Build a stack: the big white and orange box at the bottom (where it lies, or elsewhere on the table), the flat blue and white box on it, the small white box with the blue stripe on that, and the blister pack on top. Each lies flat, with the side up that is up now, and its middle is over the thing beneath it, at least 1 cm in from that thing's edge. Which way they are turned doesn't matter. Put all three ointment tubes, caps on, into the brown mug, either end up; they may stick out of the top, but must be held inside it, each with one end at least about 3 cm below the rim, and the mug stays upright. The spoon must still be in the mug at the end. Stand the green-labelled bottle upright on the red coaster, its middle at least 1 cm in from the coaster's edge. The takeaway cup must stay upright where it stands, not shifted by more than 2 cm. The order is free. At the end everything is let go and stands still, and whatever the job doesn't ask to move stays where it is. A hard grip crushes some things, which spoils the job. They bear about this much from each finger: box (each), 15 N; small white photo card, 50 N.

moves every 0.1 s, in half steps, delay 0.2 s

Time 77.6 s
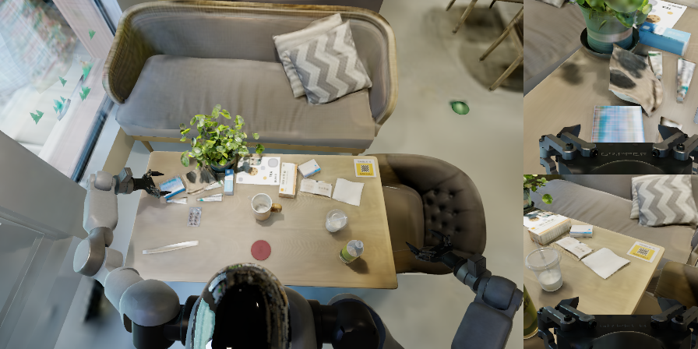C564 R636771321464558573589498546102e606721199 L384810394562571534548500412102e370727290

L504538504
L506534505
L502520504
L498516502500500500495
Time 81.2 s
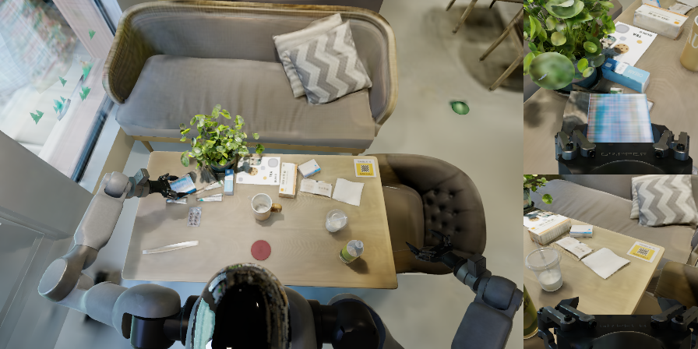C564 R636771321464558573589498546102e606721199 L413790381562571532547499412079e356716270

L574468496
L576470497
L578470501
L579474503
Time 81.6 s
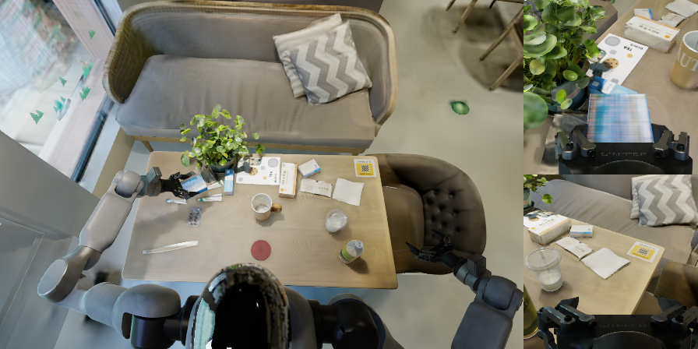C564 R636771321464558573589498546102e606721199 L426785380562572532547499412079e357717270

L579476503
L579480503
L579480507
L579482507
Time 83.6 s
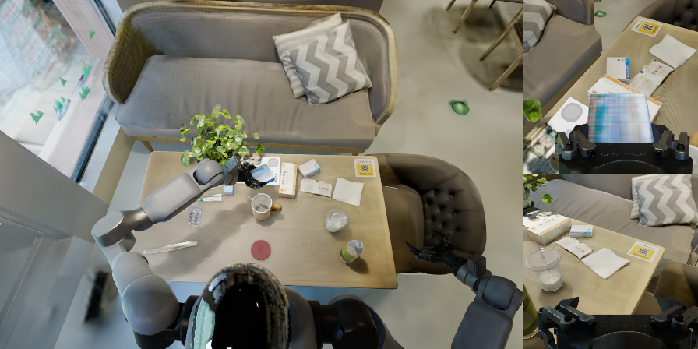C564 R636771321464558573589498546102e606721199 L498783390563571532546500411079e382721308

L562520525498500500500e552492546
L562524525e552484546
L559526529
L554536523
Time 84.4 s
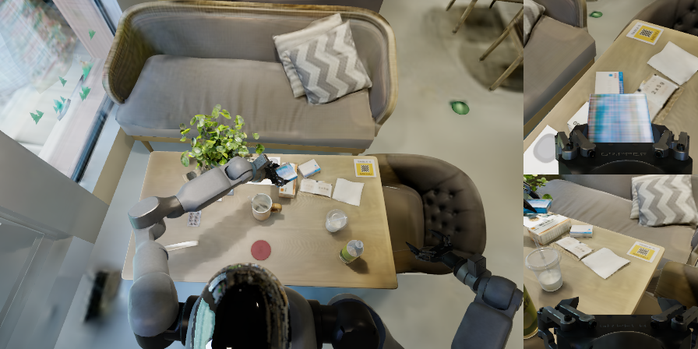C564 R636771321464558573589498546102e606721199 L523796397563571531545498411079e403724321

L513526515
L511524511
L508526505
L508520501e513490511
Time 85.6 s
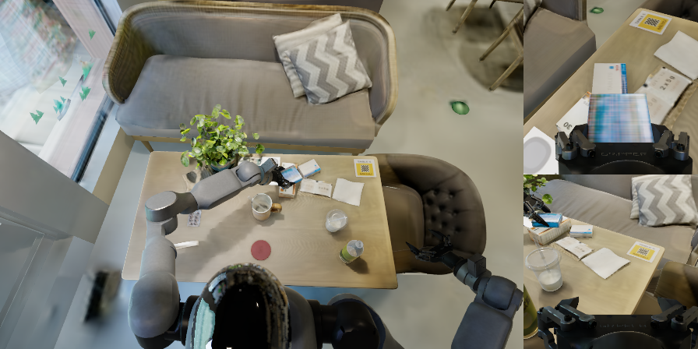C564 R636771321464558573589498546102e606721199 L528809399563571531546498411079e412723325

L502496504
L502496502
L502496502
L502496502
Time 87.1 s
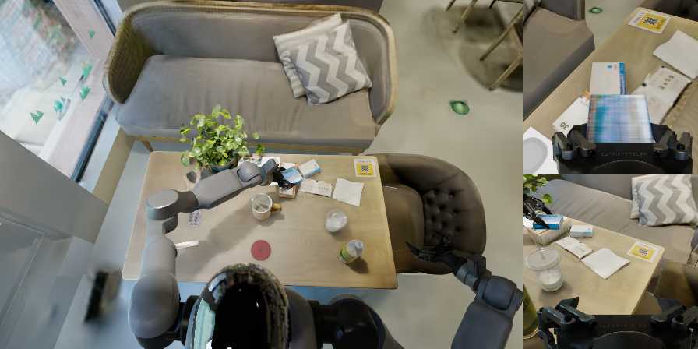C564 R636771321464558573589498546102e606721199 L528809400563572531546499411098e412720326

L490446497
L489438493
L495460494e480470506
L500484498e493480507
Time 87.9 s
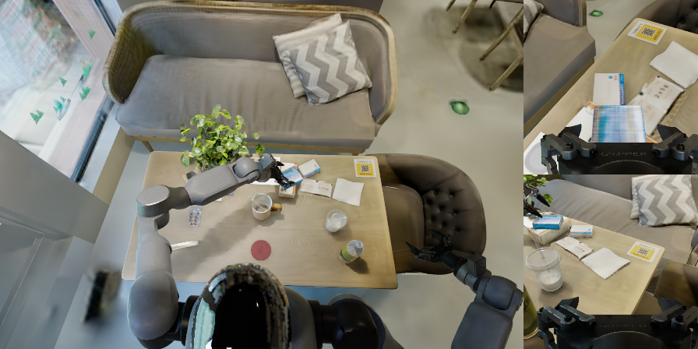C564 R636771321464558573589498546102e606721199 L526798399563571531546499411100e406715327

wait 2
R493504509500496496500 L488496495
R485506517497494494500 L477488490500502502500
R477510530497488490500 L462478483500504502494
R471512537495486486500 L458466478500506502494
R463514541495484484500e530476523 L450466476500506502490e447452495
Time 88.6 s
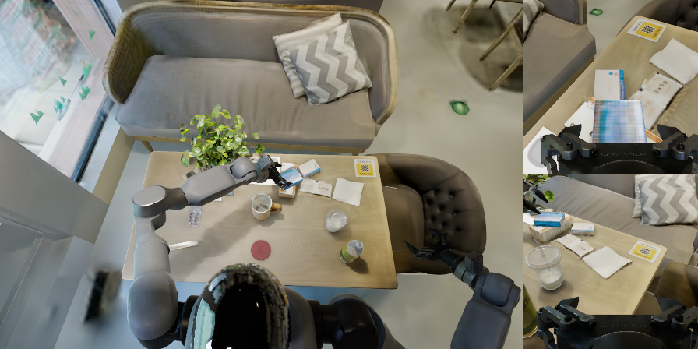C564 R634772324463560571587495549102e608720201 L522796397563572531545499411099e402713326

R460512544495482484500 L450466474500508502493e449448492
R459516542495480484500 L446468475500508504491
R462518543495482484500 L444472475500506502494
R460516546495482484495 L442474477498506502492
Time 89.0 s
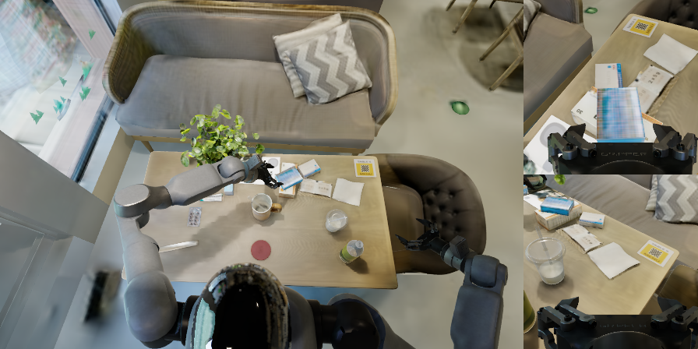C564 R627776334462567563579487560102e615715207 L509790392562573528541500409087e391704323

R458516546494482482495 L440480479498506502494e454460480
R460516546494482482500 L438480483500506502492
R460516544495482484500 L436486481500506504494
R462516543495482484500 L434490484500506504491
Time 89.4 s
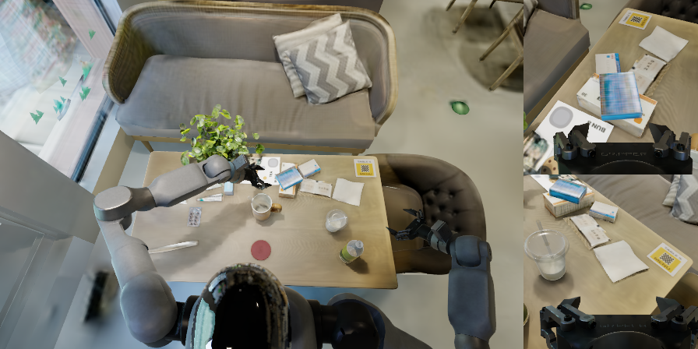C564 R620779342463573557570482569098e620710215 L497786388562574525538499407079e382699319

R462516543494482482500 L438490485500506502494
R462516543494482482492 L435494488498506502492
R459516542493480485492 L435496490498506502494
R459516542493482485494 L433500494500504502491
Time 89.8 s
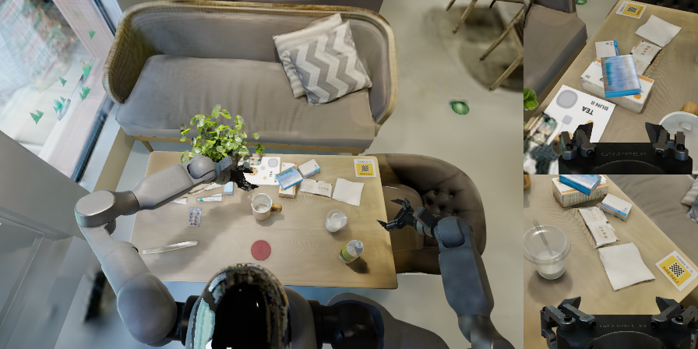C564 R612782351466579550559477577096e627698229 L484785385562576522534500406070e374694313

R467514539494482482500 L431504494500504504494
R483512517495488486500 L459502495
R487524509488486483500 L460500499500504502494
R470528523491486487500 L445504495500506502494
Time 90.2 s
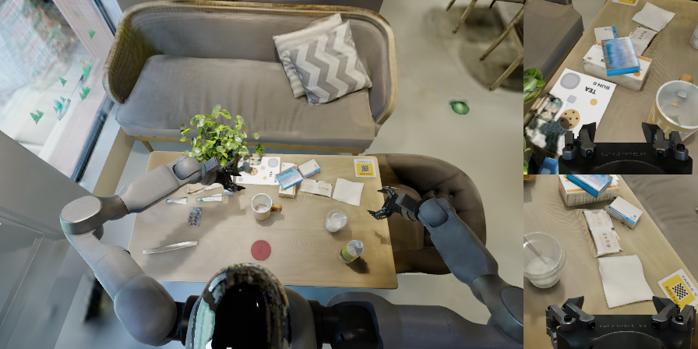C564 R605783360468583545547473584090e631674250 L472786383560577520531500405062e369692307

R460518544495482484500 L424512501500502502491
R459520542495482484500 L430512498500504502494
R459520540493482485500 L430514500498504504492
R461518541493484485500 L430514502498504504494
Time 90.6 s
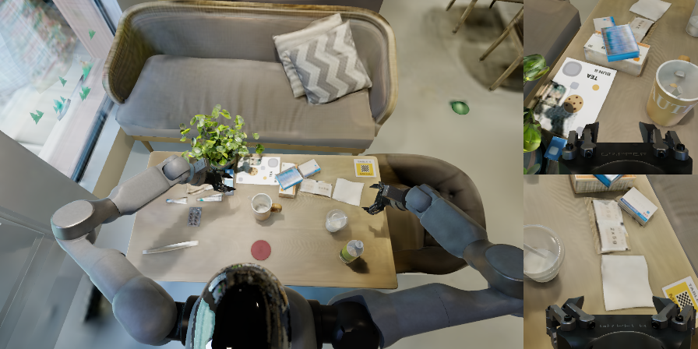C564 R599788366473589537535473590090e626663270 L460788382561578517527500404053e365690303

R462518543495484484500 L430514502500504502488
R462518543495484484500 L428516500500504502491e486510477
R462518543495484484500 L428518500500504504494e488512479
R462516543495482484500 L432518502500502504500
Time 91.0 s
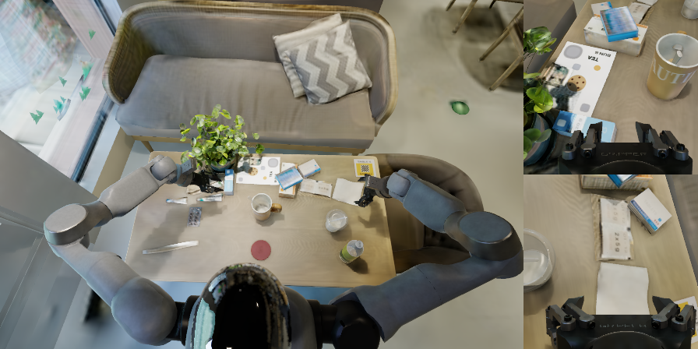C564 R590791376480593530520474595090e617659289 L444792381559579514522500403041e362690299

R461518541495482484500 L432518502498504502500
R462518543494484482500 L430522498498504502500
R461518541494484482500 L426526500498502504500
R460516544494482482500 L428526498498504504500
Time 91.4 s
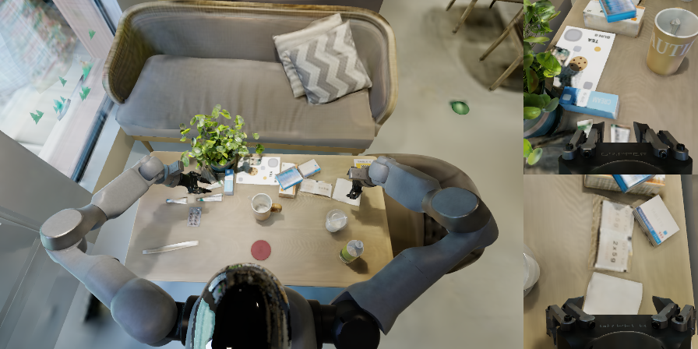C564 R582795384487596524506477597090e606659304 L431795380559580512519500402040e361691297

R462516543494482482500 L430524500500504504500
R462516545497482484500 L428526498498504504500e497518492
R462516543497482484500 L427526496498504504500e499520492
R462518543494482482500 L430522502500502502500
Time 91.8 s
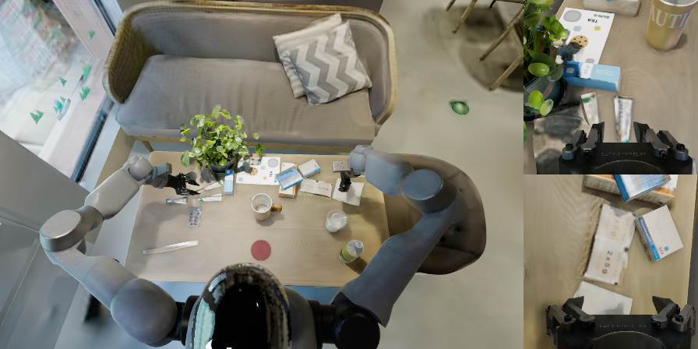C564 R574797391494598520493480598090e595661314 L419800379557582509515500401040e361692296

R460516546494482482500 L430520500500502502500
R460516546497484484500 L428522498498504504500
R460516544497484484500 L429524496498504504500
R457516542495482484500 L432524498498504504500
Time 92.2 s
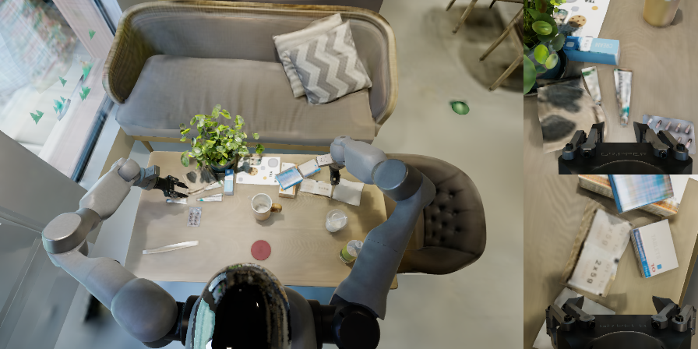C564 R566801400505599515478486596090e579666325 L404805378556582506511500401040e361696296

R456516544495482484500 L427524494498504504500
R460516546497482484500 L431522494500504504500e508524505
R477510530499490490500 L453514496e504518500
R482508524499492492500e477534508 L464510499
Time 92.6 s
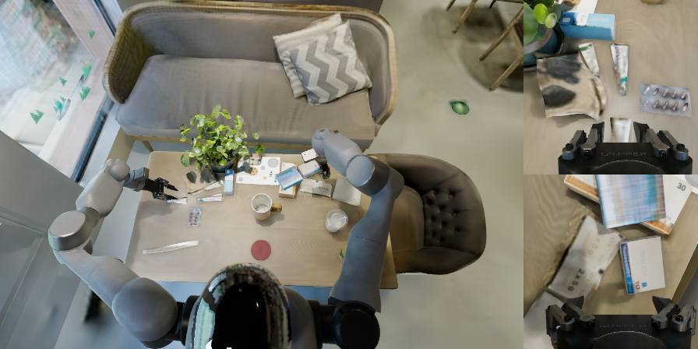C564 R557804408513598513465492593090e567673331 L391809377554584504508500400040e362698298

R484508523497492490500e477538508 L466508499500502502500
R468510523497492492500 L461512495
R477506518499492494500 L472508498498502502500
R487504515500494496500 L478508498
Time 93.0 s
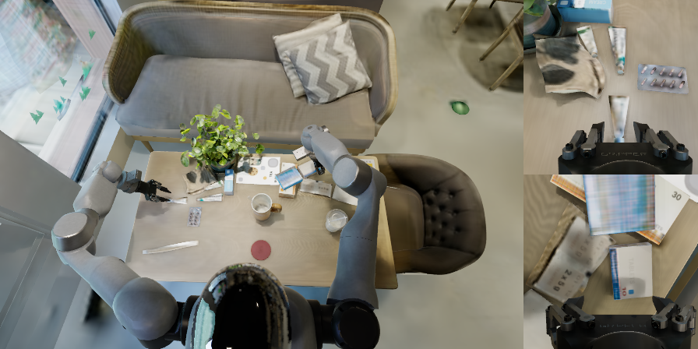C564 R554806411518598512460496592090e561679333 L385811376554584504507500400040e363700298

R493506513497496494500 L482506502
R491506511499496494500 L482506498
R493504511500496496500e498522500 L486502499500502500500
R497502508500496496500e502522500 L490502499
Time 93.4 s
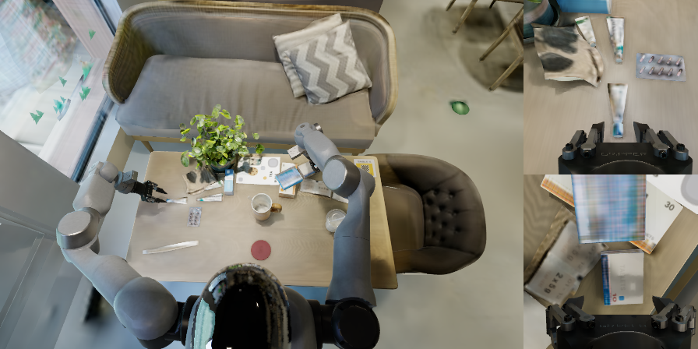C564 R551806414521597512456499590090e556683334 L381812375553585503506499400040e365702300

R491506507 L490502501
R493504507500498498500 L490502501
R493504507498496498500 L490502501
R494502505 L496502502
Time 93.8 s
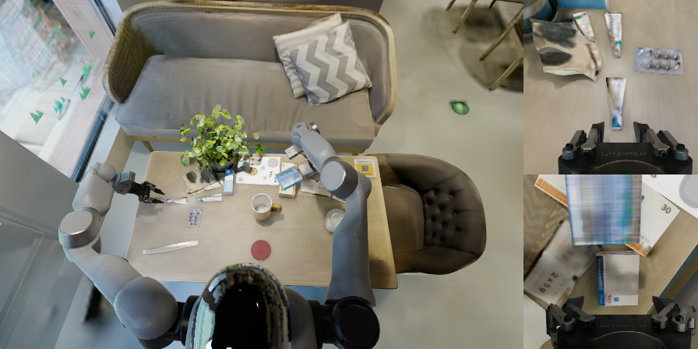C564 R550807415522597512455499589090e555686334 L379813375553585502505499400040e365703300

hold
hold
hold
hold
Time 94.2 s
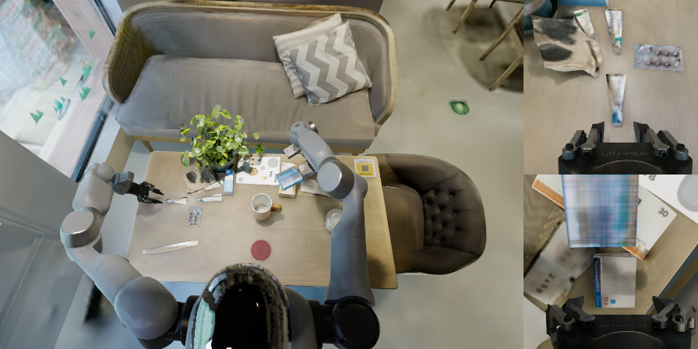C564 R549807416523597512454500589090e553688334 L378813375553585502505499400040e366703301

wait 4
R502512500
R504526502
R506542499
R506544501502500498500
R506538501
R502524502
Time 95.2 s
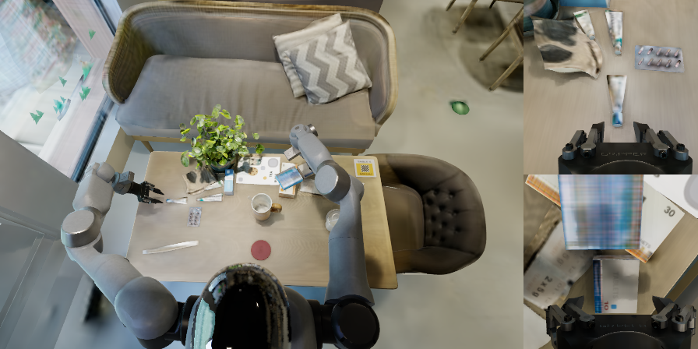C564 R550814416523597512454500589090e552693333 L378813375553585502505499400040e366703301

R504518502500500500495
R504516504500500500495
R504518502500500500492
R504516502500500500492
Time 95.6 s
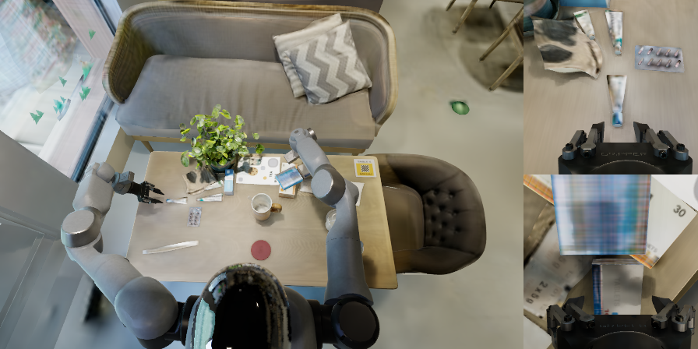C564 R551818416523597512454500589087e550698333 L378813375553585502505499400040e366703301

R504514502502500500492
R502512502502500500492
R502514500500500498492
R502510500500500498492e499522494
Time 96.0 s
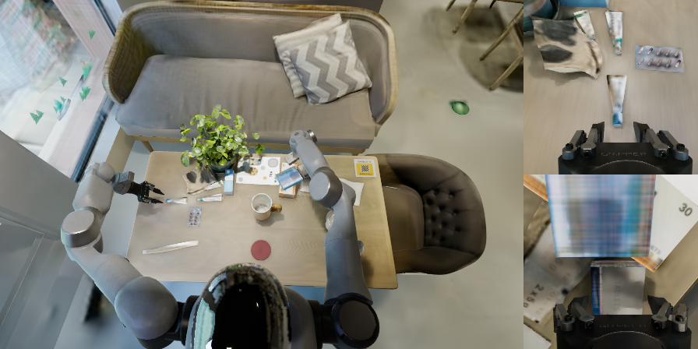C564 R551821416523597512454500589077e549702332 L378813375553585502505499400040e366703301

R500504500500500500492e506512497
R496502500500504504492
R502502500500502502492
R500502498500502502494
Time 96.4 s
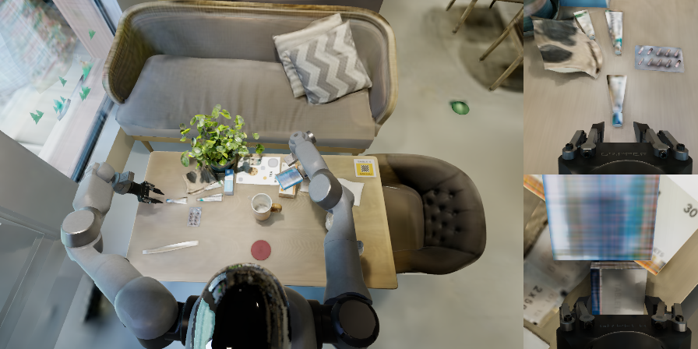C564 R552823416524596512454500589067e549704332 L378813375553585502505499400040e366703301

R498502498500500502495
R498502498500500500495
R498502498500500500506
hold
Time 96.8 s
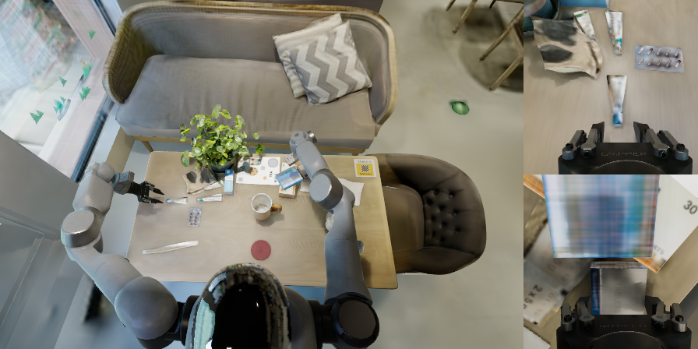C564 R552822416524596512454500589066e549704332 L378813375553585502505499400040e366703301

R498488500
R500474502
R505446516500490500500
R513426529500484500500
R509412533502474498500
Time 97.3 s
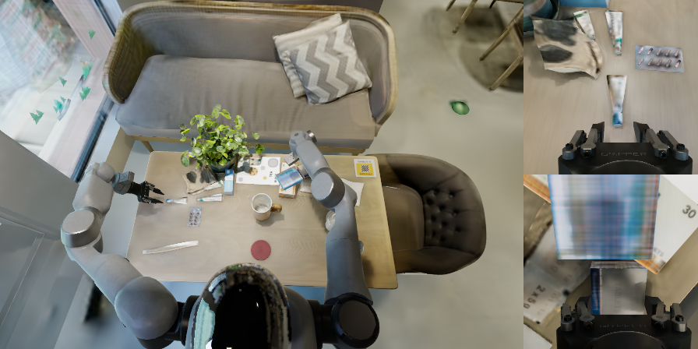C564 R551817417522597512450501587066e552697333 L378813375553585502505499400040e366703301

R503410530502466498500
R481420510502462498500
R469432493502462498500
R455458470500464498500e540434493
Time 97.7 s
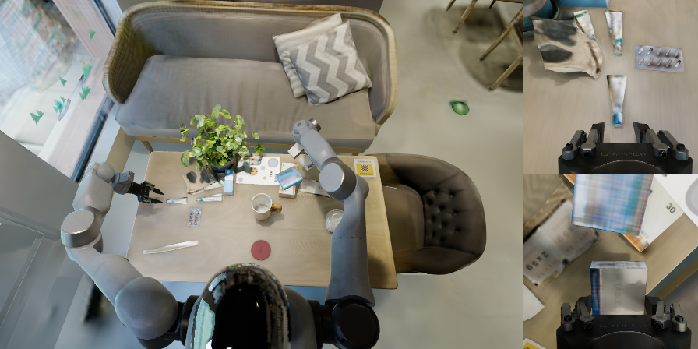C564 R550802421520596518434500575066e557686333 L378813375553585502505499400040e366703301

R454472460500470498500e539452491
R444486451500472502500
R444488453500470500500
R450492452500472500500
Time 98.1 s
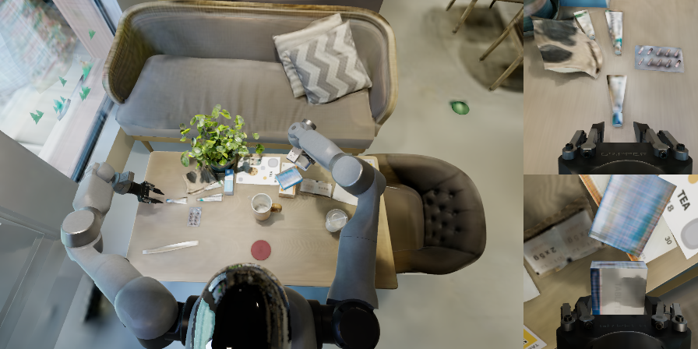C564 R541797414516596522419500558066e563674332 L378813375553585502505499400040e366703301

R454494454500472498500e525482492
R475494472502482498500e528500494
R472500476500486502500
R474504474500484500500
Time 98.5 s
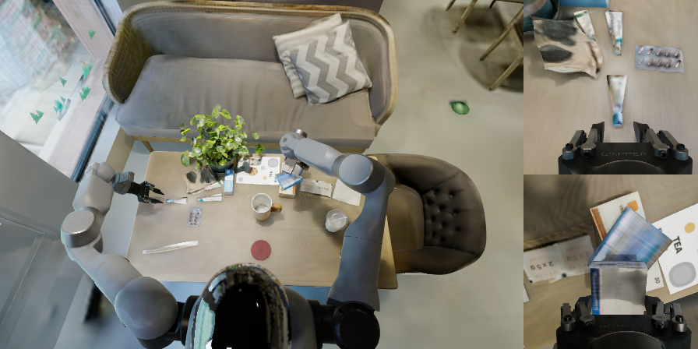C564 R532796405512596524410501543066e566669331 L378813375553585502505499400040e366703301

R472504474500484500500
R485498487502490498500e516508497
R494504497502492498500e516518499
R492514495
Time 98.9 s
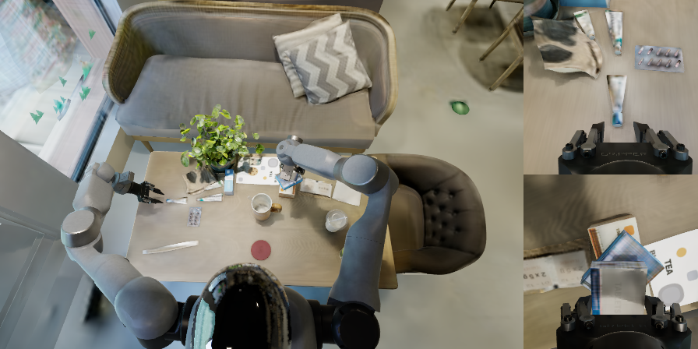C564 R527797400510596525406501535066e568670330 L378813375553585502505499400040e366703301

R491516493502496500500
R494512499502496500500
R496510498502494500500e508518499
R498510498e510520499
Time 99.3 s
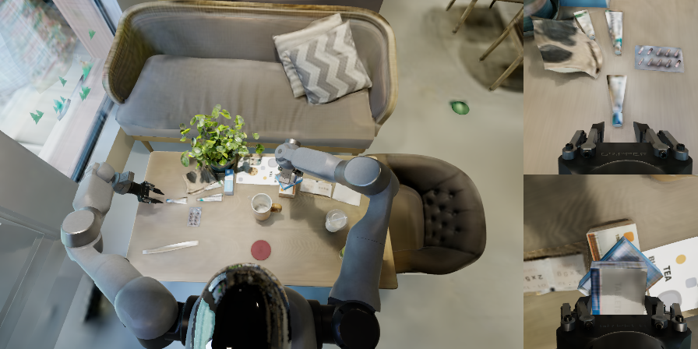C564 R525800398509596525405500532066e569673330 L378813375553585502505499400040e366703301

R496508496
R498506500500498498500
R500504504
R501502506
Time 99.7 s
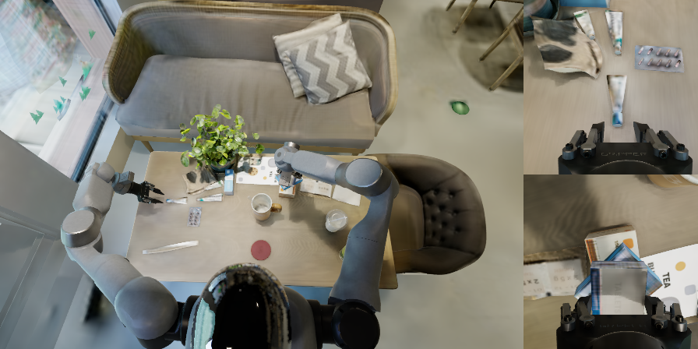C564 R524802397508596525405500530066e570675330 L378813375553585502505499400040e366703301

R503498506e508508497
R505496508e508506497
R503498506
R503498506
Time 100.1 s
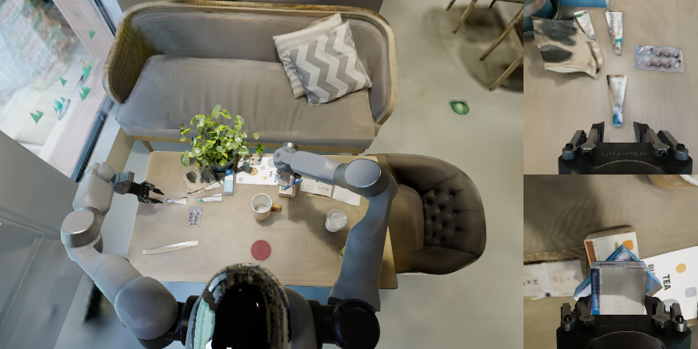C564 R524803397509596525405501530066e570676330 L378813375553585502505499400040e366703301

R503496506
R503498506
R502498504
hold
hold
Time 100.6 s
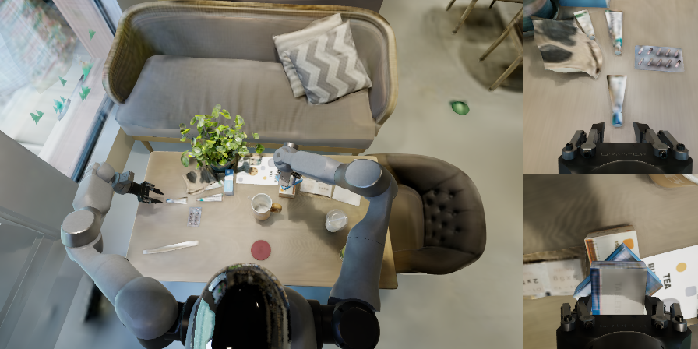C564 R524803398509596525405501530066e570676330 L378813375553585502505499400040e366703301

hold
R500498500500498500524
R500498500500498500524
R500480498500500502518
R498462496500500500505
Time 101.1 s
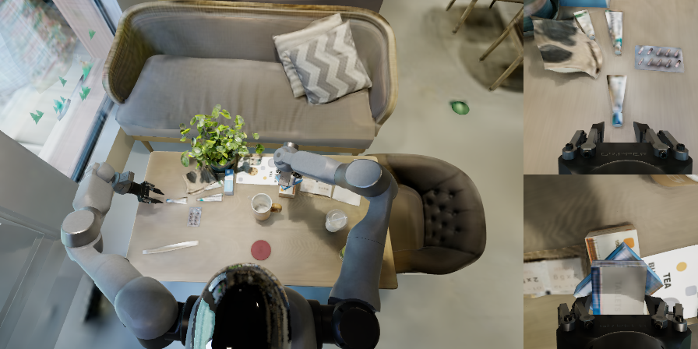C564 R524802398509596526404501529085e571675330 L378813375553585502505499400040e366703301

R498442496
R493434493e523470488
R495458494e521486490
R496488498
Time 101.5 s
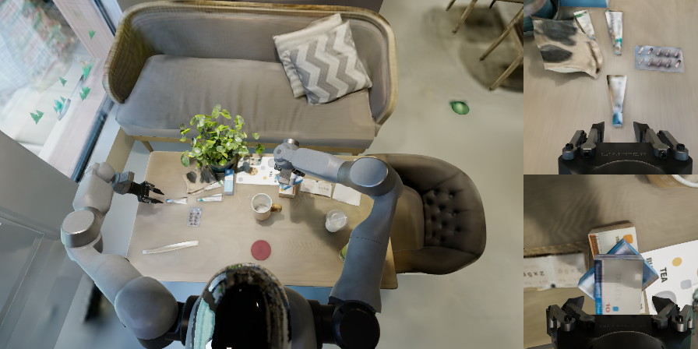C564 R525792397510596526405502530090e573672329 L378813375553585502505499400040e366703301

R498502496
R500504496
R500502496
R500502498
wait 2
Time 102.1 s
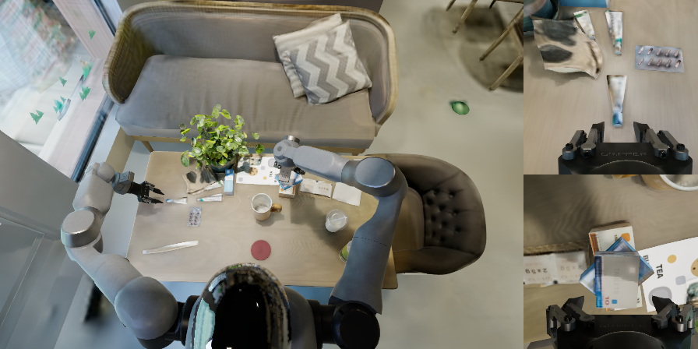C564 R524791397509596526404501529090e575671328 L378813375553585502505499400040e366703301

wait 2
L504508500
L508518499
L512530501
L510530501
L508526499
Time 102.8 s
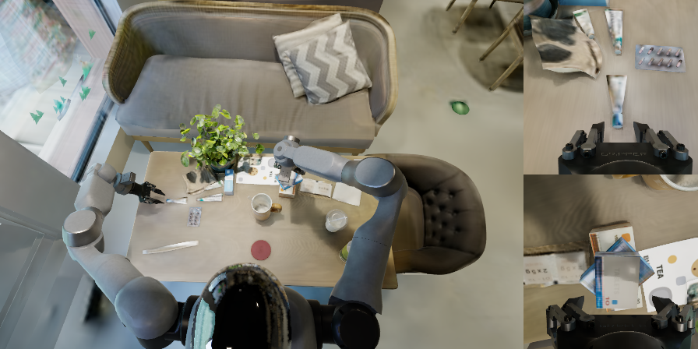C564 R524791397509596526404501529090e575671328 L380816375553585502505499400040e367705301

L502514500
L504512500
L506512501
L506514499
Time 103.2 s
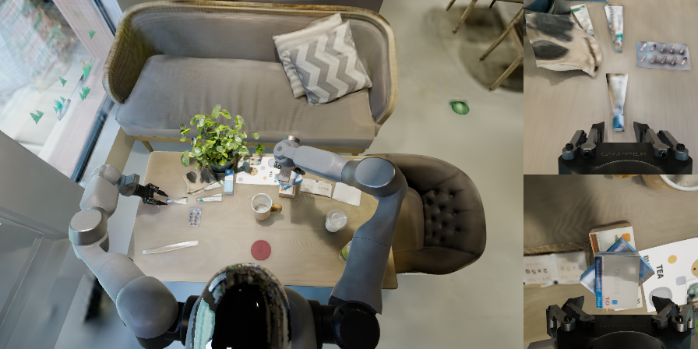C564 R524791397509596526404501529090e575671328 L381819376553585502505500400040e369707303

L506512499
L504510500
L502512498
L500514498
